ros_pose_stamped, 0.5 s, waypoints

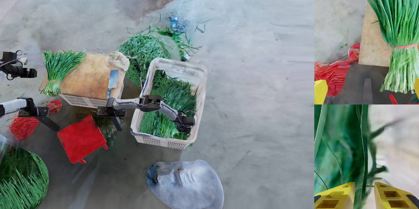R -105 -831 219, -13 -35 -93, -32 -87 37, 21. L 192 270 564, 41 -1 -91, -1 -100 0, 94. Camera -612 -613 1703, 45 0 -89, 0 -100 0
right_pose: {position: {x: -0.1054, y: -0.8310, z: 0.2191}, orientation: {x: 0.967, y: -0.171, z: -0.034, w: 0.188}}
right_gripper: {position: 0.0214}
left_pose: {position: {x: 0.1918, y: 0.2700, z: 0.5644}, orientation: {x: 0.978, y: -0.002, z: 0.209, w: 0.003}}
left_gripper: {position: 0.0938}

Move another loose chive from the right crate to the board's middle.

right_pose: {position: {x: -0.1062, y: -0.8287, z: 0.2099}, orientation: {x: 0.965, y: -0.180, z: -0.037, w: 0.185}}
right_gripper: {position: 0.0225}
left_pose: {position: {x: 0.1919, y: 0.2700, z: 0.5646}, orientation: {x: 0.978, y: -0.002, z: 0.209, w: 0.003}}
left_gripper: {position: 0.0940}
